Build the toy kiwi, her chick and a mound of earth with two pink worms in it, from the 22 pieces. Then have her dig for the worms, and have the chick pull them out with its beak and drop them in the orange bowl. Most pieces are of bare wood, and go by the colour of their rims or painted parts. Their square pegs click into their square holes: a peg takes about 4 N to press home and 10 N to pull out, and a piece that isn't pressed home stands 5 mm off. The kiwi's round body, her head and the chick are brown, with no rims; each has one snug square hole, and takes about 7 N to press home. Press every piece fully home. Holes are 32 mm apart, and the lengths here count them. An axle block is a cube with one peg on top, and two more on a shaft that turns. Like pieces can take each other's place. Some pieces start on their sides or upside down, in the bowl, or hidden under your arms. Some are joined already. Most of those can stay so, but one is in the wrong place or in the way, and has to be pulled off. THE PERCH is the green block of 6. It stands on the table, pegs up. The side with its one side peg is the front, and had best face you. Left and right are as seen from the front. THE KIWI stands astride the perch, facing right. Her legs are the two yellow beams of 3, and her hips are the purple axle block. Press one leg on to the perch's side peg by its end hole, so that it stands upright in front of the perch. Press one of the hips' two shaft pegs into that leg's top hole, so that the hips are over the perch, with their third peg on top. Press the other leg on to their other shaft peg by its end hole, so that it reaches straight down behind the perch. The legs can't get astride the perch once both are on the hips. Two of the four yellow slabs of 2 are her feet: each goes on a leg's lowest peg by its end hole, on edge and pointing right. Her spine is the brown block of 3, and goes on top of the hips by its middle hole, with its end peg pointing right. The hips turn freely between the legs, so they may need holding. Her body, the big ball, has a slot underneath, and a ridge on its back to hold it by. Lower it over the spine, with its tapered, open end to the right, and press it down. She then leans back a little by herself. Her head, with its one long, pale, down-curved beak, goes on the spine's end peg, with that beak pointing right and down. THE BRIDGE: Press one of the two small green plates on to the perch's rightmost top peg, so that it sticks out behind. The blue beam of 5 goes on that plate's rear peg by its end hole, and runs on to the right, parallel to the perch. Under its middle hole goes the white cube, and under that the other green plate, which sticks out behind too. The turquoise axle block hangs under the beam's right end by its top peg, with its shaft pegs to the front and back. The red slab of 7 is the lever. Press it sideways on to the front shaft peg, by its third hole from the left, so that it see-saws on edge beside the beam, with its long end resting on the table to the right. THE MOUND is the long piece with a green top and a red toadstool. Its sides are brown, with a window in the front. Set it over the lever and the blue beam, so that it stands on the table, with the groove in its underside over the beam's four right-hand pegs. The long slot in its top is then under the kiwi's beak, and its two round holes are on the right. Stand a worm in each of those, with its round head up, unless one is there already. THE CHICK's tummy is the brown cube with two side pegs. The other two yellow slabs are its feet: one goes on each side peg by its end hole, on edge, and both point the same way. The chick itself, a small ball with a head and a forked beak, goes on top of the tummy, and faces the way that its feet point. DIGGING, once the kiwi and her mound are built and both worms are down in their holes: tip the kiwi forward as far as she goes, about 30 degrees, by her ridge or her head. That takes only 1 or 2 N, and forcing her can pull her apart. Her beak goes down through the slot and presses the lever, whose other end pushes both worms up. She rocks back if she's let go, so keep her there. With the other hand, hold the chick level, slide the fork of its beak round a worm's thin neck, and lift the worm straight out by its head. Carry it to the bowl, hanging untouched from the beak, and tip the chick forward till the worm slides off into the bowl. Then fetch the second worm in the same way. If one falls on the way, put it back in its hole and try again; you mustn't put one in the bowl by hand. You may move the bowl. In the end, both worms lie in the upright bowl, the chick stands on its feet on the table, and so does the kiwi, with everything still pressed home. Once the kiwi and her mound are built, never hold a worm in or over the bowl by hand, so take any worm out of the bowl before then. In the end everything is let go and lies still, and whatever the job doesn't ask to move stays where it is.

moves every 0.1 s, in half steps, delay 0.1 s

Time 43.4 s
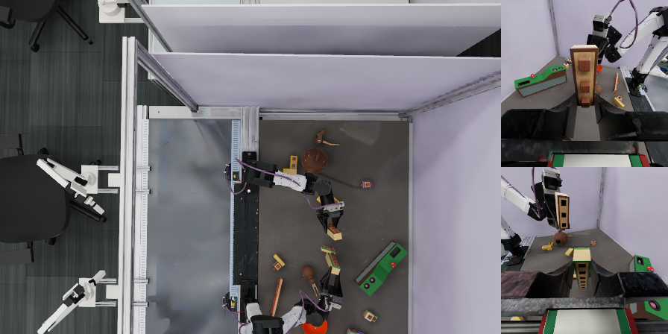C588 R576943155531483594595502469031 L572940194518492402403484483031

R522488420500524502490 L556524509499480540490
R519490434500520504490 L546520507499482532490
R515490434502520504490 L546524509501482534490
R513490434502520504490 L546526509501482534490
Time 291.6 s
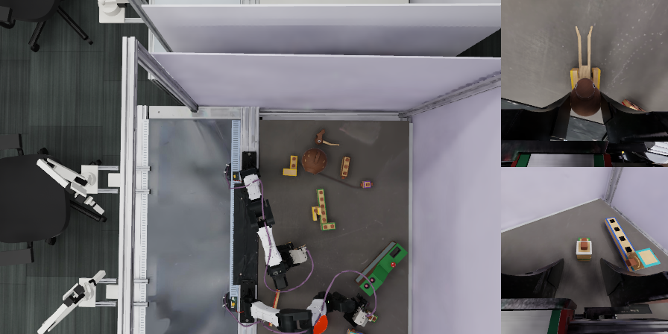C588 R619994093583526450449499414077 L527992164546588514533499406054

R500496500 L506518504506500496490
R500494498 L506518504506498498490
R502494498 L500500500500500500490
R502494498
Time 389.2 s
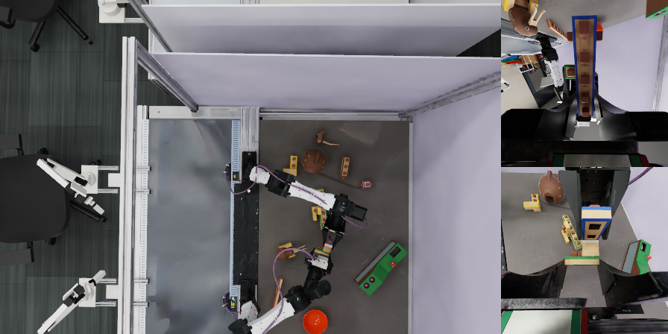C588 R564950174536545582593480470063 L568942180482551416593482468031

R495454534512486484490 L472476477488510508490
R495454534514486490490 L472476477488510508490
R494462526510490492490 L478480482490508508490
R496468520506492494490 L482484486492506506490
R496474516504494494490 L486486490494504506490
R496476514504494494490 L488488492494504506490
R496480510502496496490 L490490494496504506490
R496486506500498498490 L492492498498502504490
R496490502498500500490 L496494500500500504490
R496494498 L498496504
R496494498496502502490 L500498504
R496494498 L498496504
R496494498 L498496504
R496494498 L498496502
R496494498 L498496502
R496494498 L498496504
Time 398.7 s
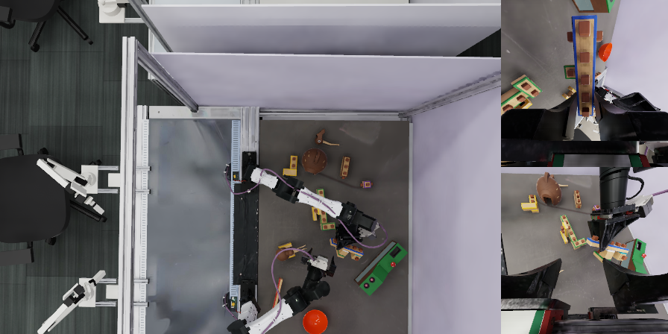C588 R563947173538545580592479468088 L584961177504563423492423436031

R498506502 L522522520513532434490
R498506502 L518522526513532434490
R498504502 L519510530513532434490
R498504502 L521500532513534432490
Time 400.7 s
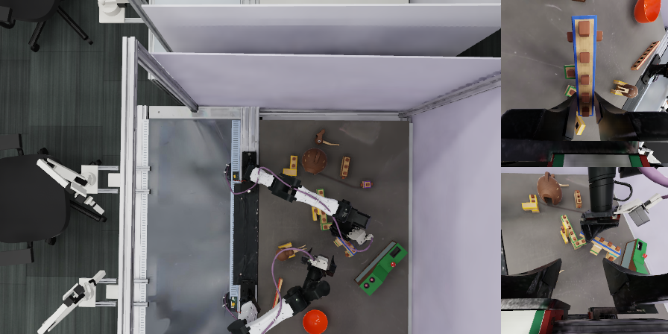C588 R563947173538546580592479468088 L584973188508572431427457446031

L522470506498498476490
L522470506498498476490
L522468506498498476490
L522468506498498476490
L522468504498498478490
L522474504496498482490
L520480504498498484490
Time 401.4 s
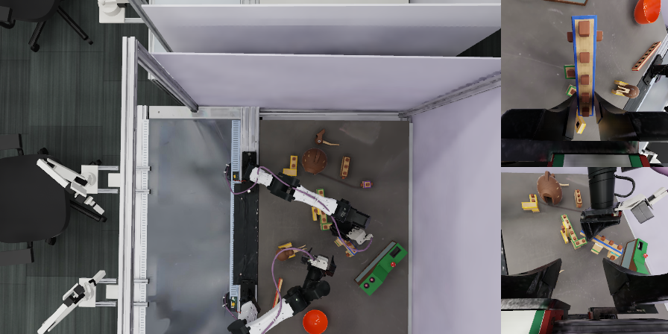C588 R563948173538546580593480468088 L584972188511572431426459446031

L520482504498500484490
L520482502498500484490
L518482502498500484490
L518480502498498484490
L518480502498498486490
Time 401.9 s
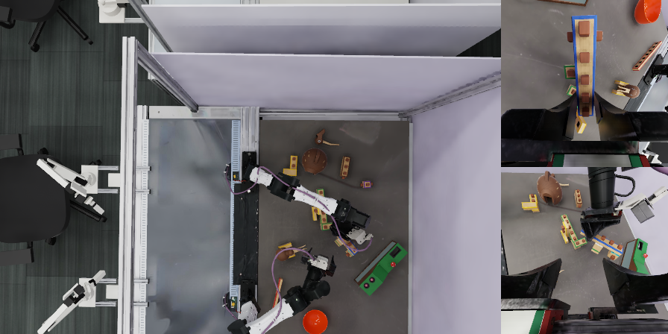C588 R563948173538546580593480468088 L585972188511572431426460446031

L518480502498498486490
L518480502498498486490
L518480502498498486490
L518480502498498486490
L518482502498498486490
L514482500498500488490
L508490504500504488490
L504502506502506488490
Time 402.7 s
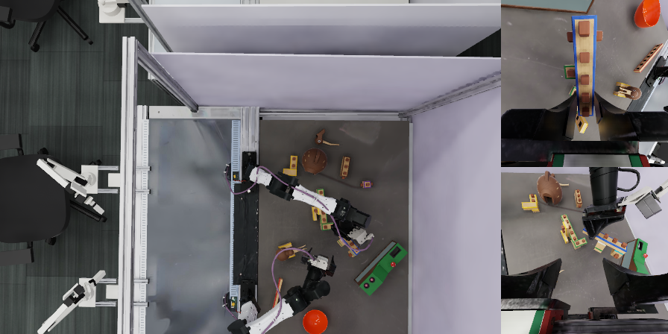C588 R563948173538546580593480468088 L586969188515571431424463446031

R500498498 L504510516508514480490
L504512522511520474490
R496494492 L507510528515528466490
R492490484 L509510530517532462490
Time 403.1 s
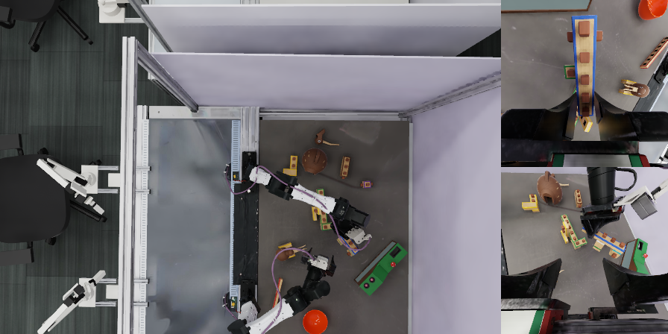C588 R563948173538546580593480468088 L586970190516572432418471450031

R484482474 L506518526517534458490
R473474465498502498500 L504524522519536458490
R457466473496504496500 L500536506517536458490
R444460487496506494500 L498544490517536458490
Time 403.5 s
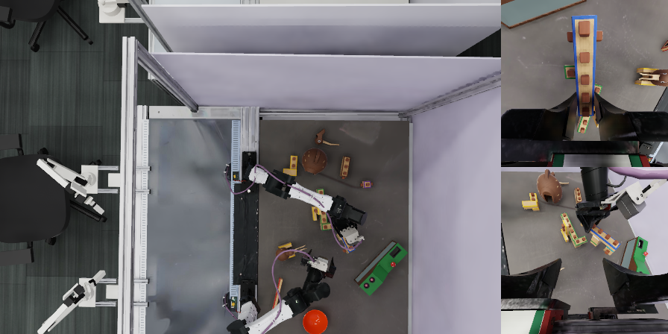C588 R562947171538546580593480468088 L586973195518574435408489462031

R434464511494510494500 L491552472515532458490
R429474531492514494500 L485556456513532458490
R435482543494522494500 L485544450511528462490
R451484541496532492500 L493532456507522466490
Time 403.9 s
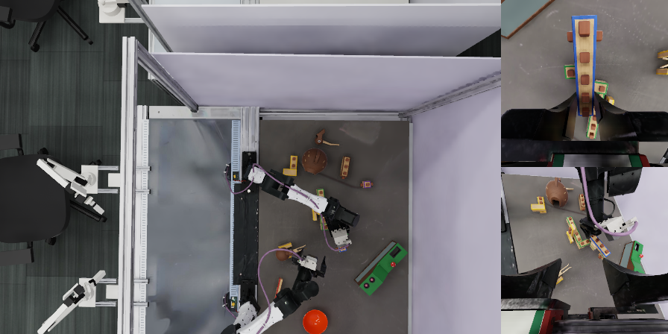C588 R552941175539545580592474470088 L583982194520576438403506476031

R481484540502542488500 L505512470503514472490
R507476544510548482500 L510502480500508478490
R535474553518556476500 L510496486500506486490
R553480563521560472500 L506496486500504490490
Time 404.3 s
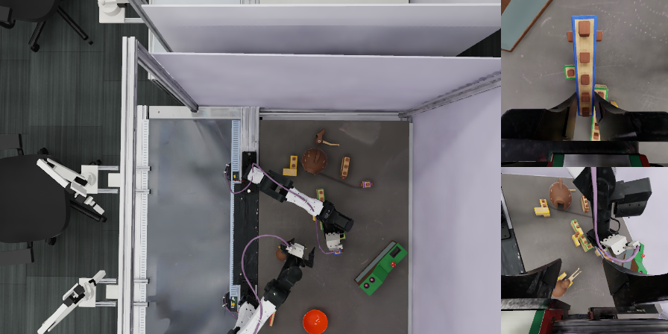C588 R544941186550544575586468461088 L583985191524575438403518484031

R553488567525562472500 L502500486500504494490
R547484565529562471500 L498500486
R531476557537564471500 L498502488
R519468552543564473500 L496502488
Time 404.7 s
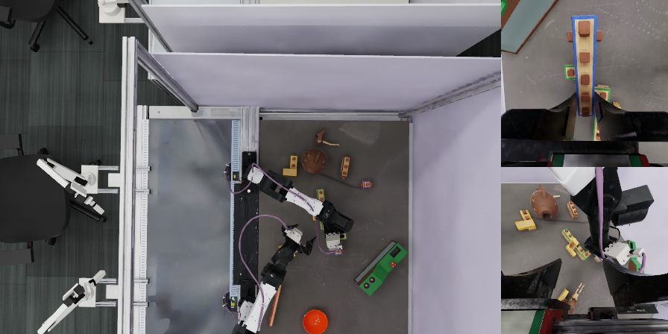C588 R547946197566536565575462446088 L583985191525575438403520484031

R503472542548564475500 L496502488
R493478532550562479500 L496502488
R480486518552562483500 L496502488
R468494511554562487500 L496502488
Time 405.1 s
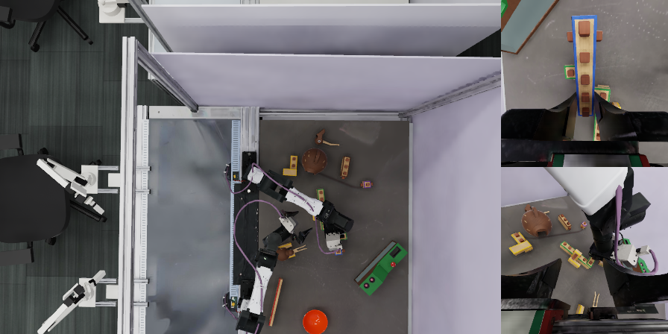C588 R544949209584518552555464424088 L583985191525575438403520484031

R458502499554562491500 L496502488
R448510491556560493500 L496502488
R462524485552556497500 L496504492
R476534482550552499500 L496504496
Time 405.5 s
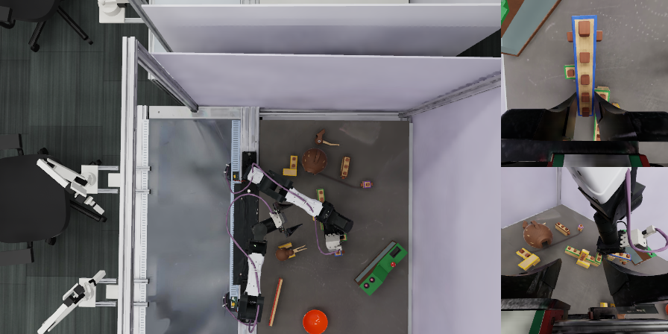C588 R537952212592507538538475411088 L583984189525574438403521485031

R514544486542546501500 L498504500
R540550491538538501500 L498504500
R542534493530528501500 L498504500
R556526497526522500500 L498504500
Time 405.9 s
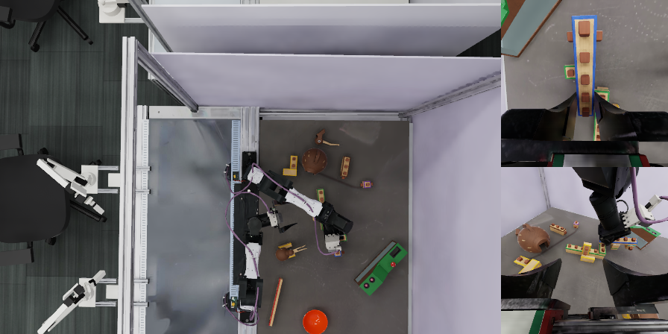C588 R536963213597502523523486404088 L583985189525574438403521485031

R568518499526518500500 L498504500
R572520507524514500500 L498504500
R576530511522512500500 L498504500
R570528515520508498500 L498504500
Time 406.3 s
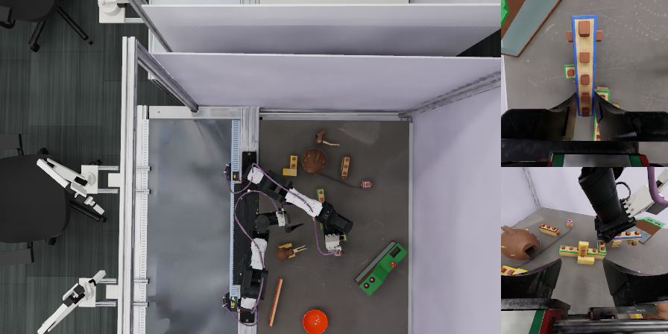C588 R545971211599502515515491402088 L583985189525574438403521485031

R554516515520504498500 L498504500
R546510515518502498500 L498504500
R540502515518502498500
R536498515518502498500
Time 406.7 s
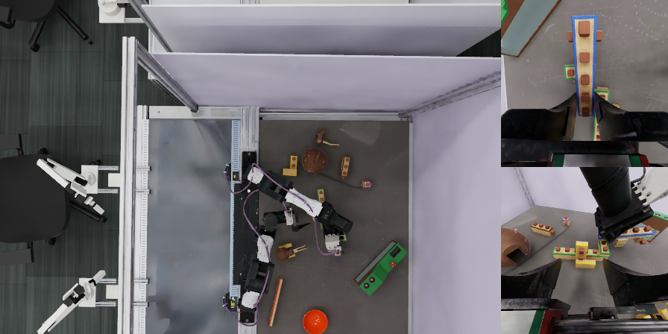C588 R554978211599501514514493401088 L583985189525574438403521485031

R534502513514502498500
R530500511514502498500
R526496511514502498500
R524492512514502498500
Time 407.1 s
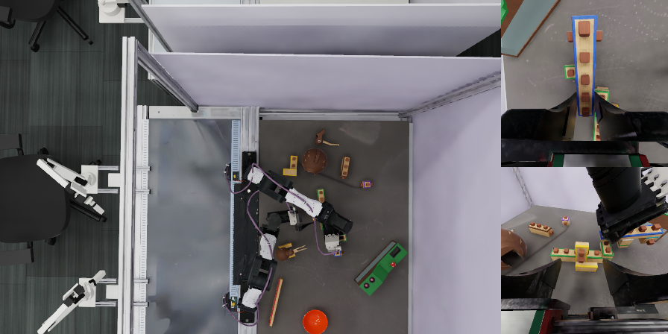C588 R558982211599501514514494401088 L583985189525574438403521485031

R522488512512504498500
R522488512512504498500
R522490512512504498500
R520490510512504498500
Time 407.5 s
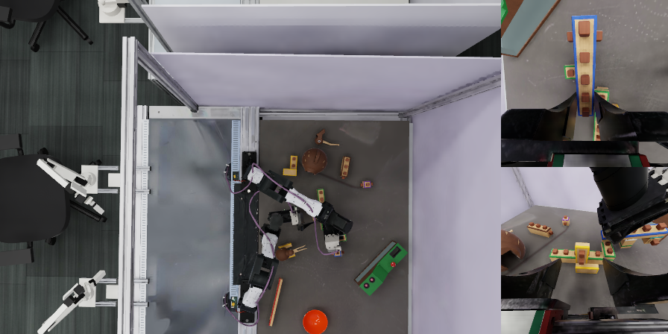C588 R559983212599501514514495401088 L583985189525574438403521485031

R518490508510504498500
R516486508510504498500
R514482508512504498500
R512480510512504500500
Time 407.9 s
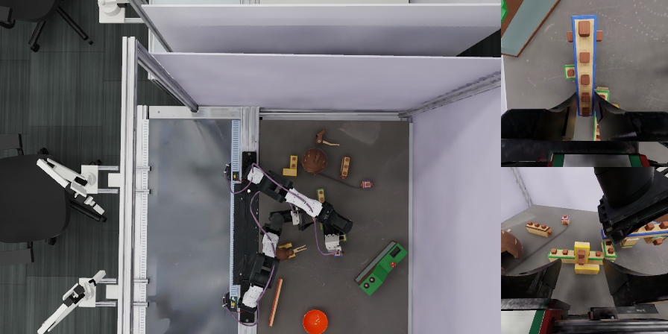C588 R560984212599501514514495401088 L583985189525574438403521485031

R512480508510504500500
R512482508510504500500
R510482508508504500500
R512482508508504500500
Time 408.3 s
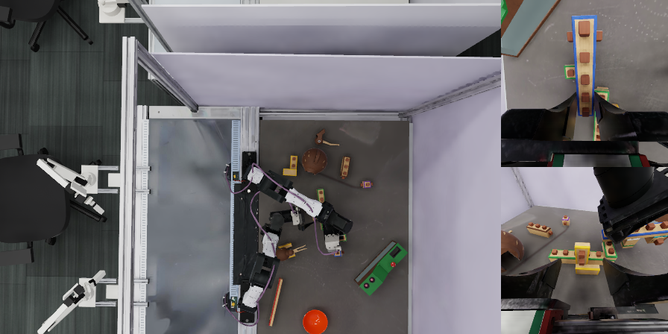C588 R560984212599500514514496401088 L583985189525574438403521485031

R510482508508504500500
R510482508508504500500
R512482506508504500500
R512482506508504498500
R510482506508504498500
R510482506508504500500
R510482506508504500500
R510482506508504500500
R510482506506504500500
R510482506506504500500
R510482506506504500500
R510482506506504500500
R510482506506504500500
R510484504506504500500
R508488502506504500500
R504494500
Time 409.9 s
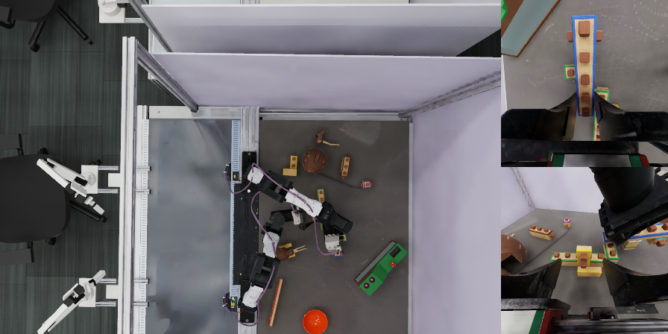C588 R561983213599500514514499401088 L583985189525574438403521485031

R502496498
R500496500
R500496498
R500496498
R504500496502504500461
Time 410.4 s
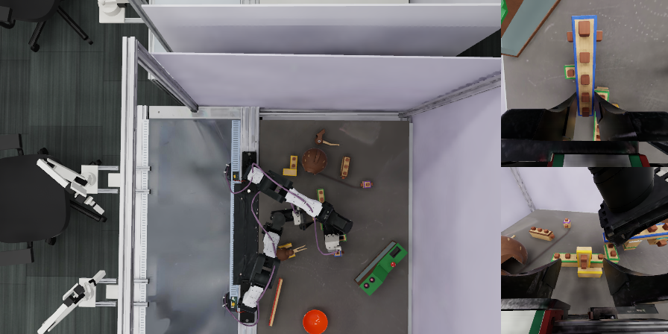C588 R562983213599500514514500401088 L583985189525574438403521485031

R506502496502504500461
R510508496502506500471
R514512494
R514518494
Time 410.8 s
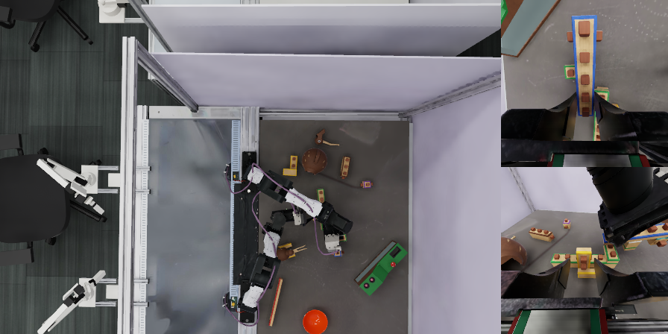C588 R562982213599500513513500401050 L583985189525574438403521485031

R514522494
R510518496
R510514500
R510512502
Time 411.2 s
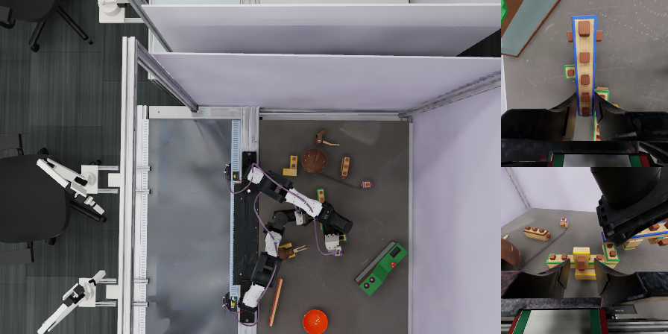C588 R564985212599501511511499401050 L583985189525574438403521485031

R512512504
R514514502
R512512504
R512512504
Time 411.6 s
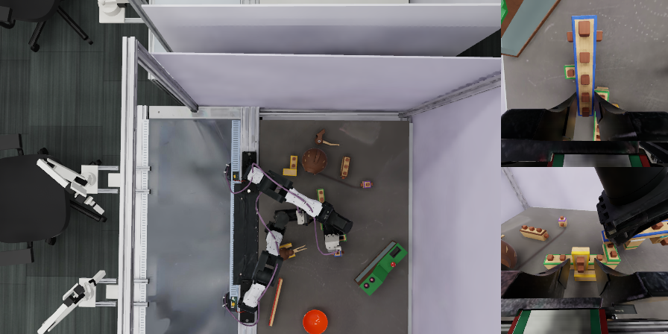C588 R566987212599501511511498401050 L583985189525574438403521485031

R512512506506500498500
R510508506506500498500
R506506504506500498500
R502502502
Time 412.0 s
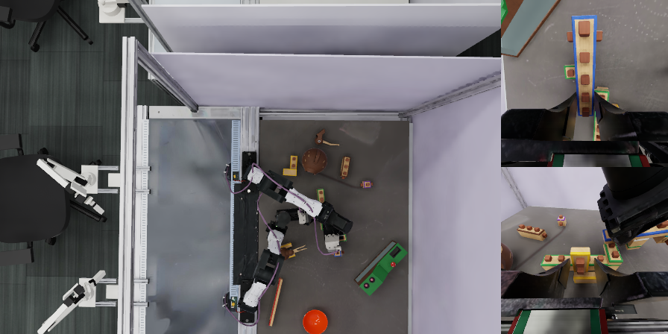C588 R568988212599501510510498401050 L583985189525574438403521485031

R500500504506500498500
hold
hold
R500500502504500498460
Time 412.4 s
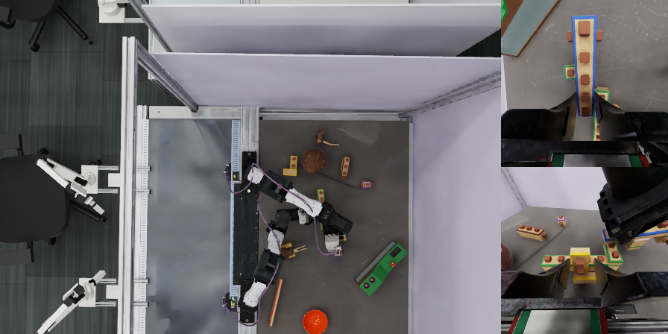C588 R568988212599501510510499401050 L583985189525574438403521485031

R500500502504500498460
R500500502504500498461
R500502500502500498470
R500502500502500498470
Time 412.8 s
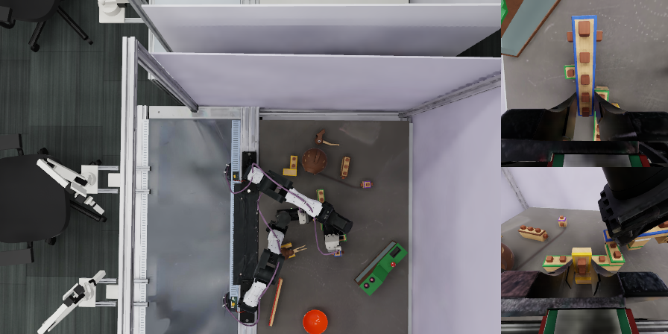C588 R568988212599500511511500401031 L583985189525574438403521485031

R500502500502500500470
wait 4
L494504494500502498490
L490506490
L486508488498504496490
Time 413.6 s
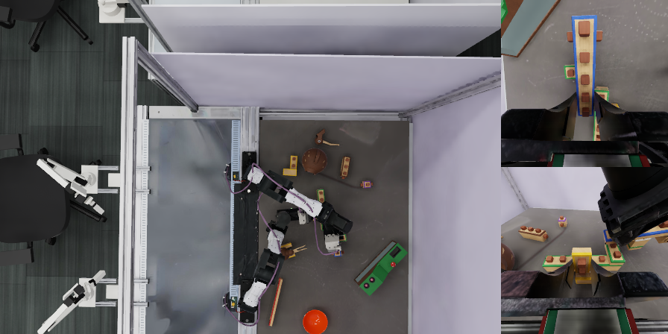C588 R568988212599500511511500401031 L582985189525574438403521486031

L492502490
L500494496
L506490496498500494490
L508494498
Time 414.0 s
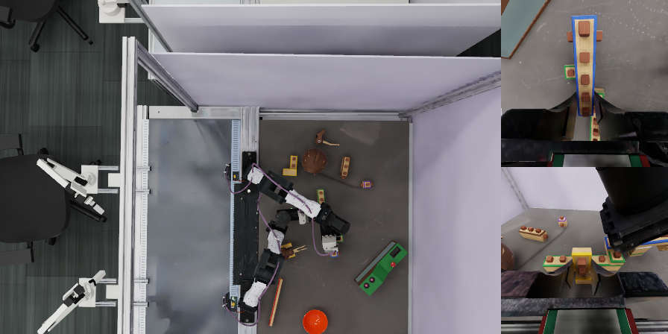C588 R568988212599500511511500401031 L580988188524575438403520487031

L506496498
L504500500
L502502500
L502504500
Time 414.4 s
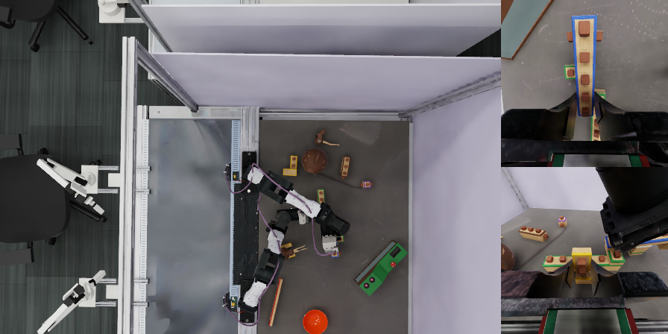C588 R568988212599500511511500401031 L581988187525574437403521487031

L502504500
hold
hold
hold
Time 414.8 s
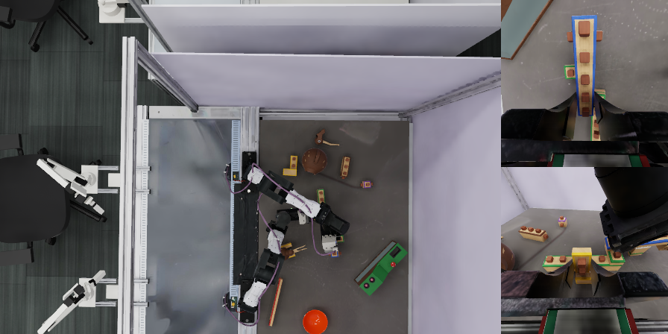C588 R568988212599500511511500401031 L581989187525574437403522487031

hold
hold
hold
L502500498
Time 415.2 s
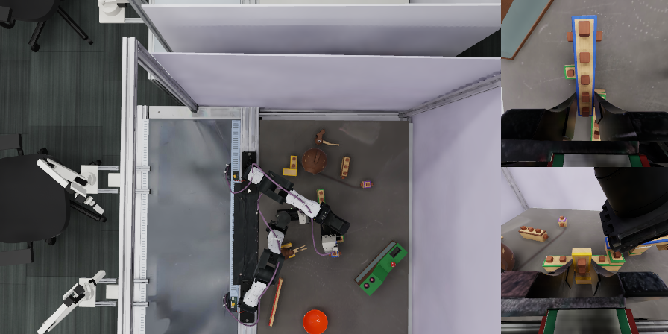C588 R568988212599500511511501401031 L581989187525574437403522487031

L504502496500502502490
L506502494
L508502494
L510502492
L512502492
L514500490
L514500490
L514502490
L514502490
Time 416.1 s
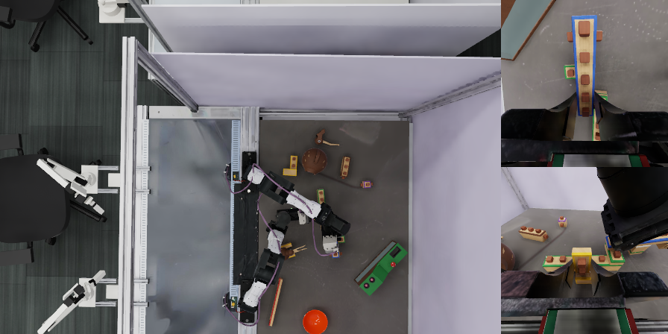C588 R568988212599500511511501401031 L582989187526574437403523487031

L512504490
L510504492
L508504494
L508502496
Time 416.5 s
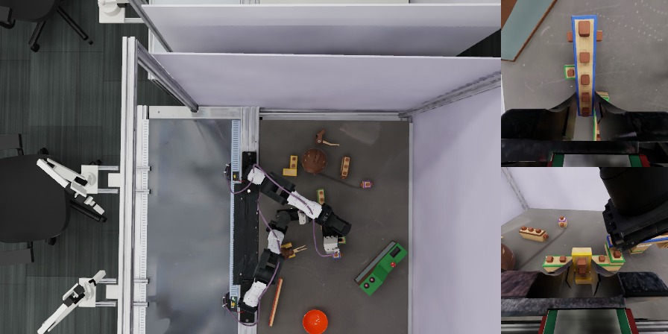C588 R568988212599500511511501401031 L583989186525574437403523487031

L508502496
L508502496
L508502496
L508502496
L508502496
L506500496
